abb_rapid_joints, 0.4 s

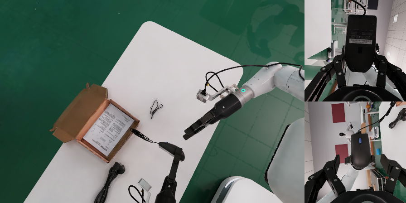R joints 55 -50 -48 28 -16 -90 51, 399 -70 279, 38 92 -2, -7 1 -100, 87. L joints -57 52 46 -44 27 78 -60, 388 -11 273, 28 -96 -4, 8 -2 100, 59. Camera 416 120 1191, 16 -24 -96, -83 -55 0
T_ROB_R: MoveAbsJ [55.2,-49.9,-48.1,28.4,-16.1,-90.4,51.3], vmax, fine, tool0;
T_ROB_R: g_MoveTo 87.0;
T_ROB_L: MoveAbsJ [-56.6,52.5,46.2,-44.1,26.9,77.5,-59.7], vmax, fine, tool0;
T_ROB_L: g_MoveTo 58.9;

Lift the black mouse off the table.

T_ROB_R: MoveAbsJ [55.6,-51.2,-48.2,28.1,-16.3,-89.6,50.1], vmax, fine, tool0;
T_ROB_R: g_MoveTo 88.0;
T_ROB_L: MoveAbsJ [-56.8,52.7,46.2,-43.6,26.9,77.9,-59.5], vmax, fine, tool0;
T_ROB_L: g_MoveTo 17.4;
